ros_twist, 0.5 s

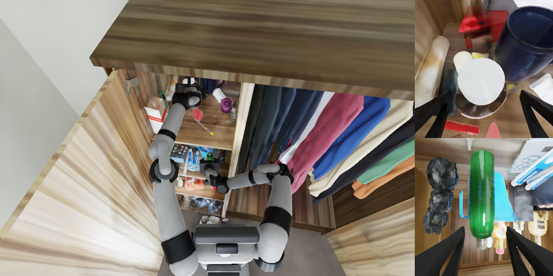R 473 47 -279, 86 0 -52, -1 100 0, 54. L 659 119 89, 82 -6 -56, -8 -100 0, 88. Camera -107 44 860, 54 1 -84, -1 -100 -2

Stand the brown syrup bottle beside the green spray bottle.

right_twist: {linear: {x: -0.021, y: 0.001, z: 0.020}, angular: {x: 0.00, y: 0.02, z: 0.03}}
right_gripper: {position: 0.055}
left_twist: {linear: {x: 0.009, y: 0.001, z: -0.004}, angular: {x: 0.00, y: 0.00, z: 0.00}}
left_gripper: {position: 0.088}
